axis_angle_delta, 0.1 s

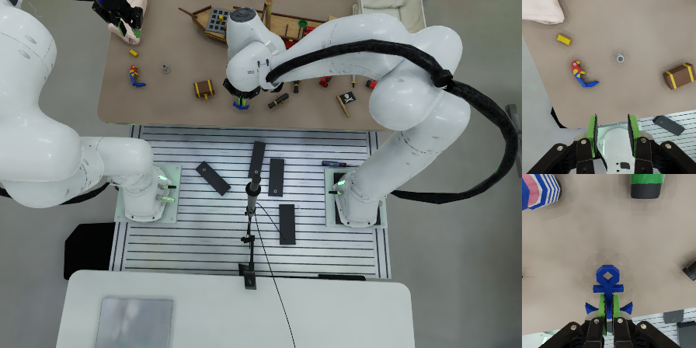R 281 47 44, -15 4 -99, -23 -97 -1, 8. L 388 380 252, 0 0 -100, -17 -99 0, 38. Camera -240 -26 1003, 25 0 -97, 3 -100 1

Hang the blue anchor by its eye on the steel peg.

right position: 1.7 1.5 1.8; rotation: -0.21 -0.98 0.06 8.1; gripper: 0.0
left position: 0.0 0.0 0.0; rotation: 0.93 0.31 -0.22 0.1
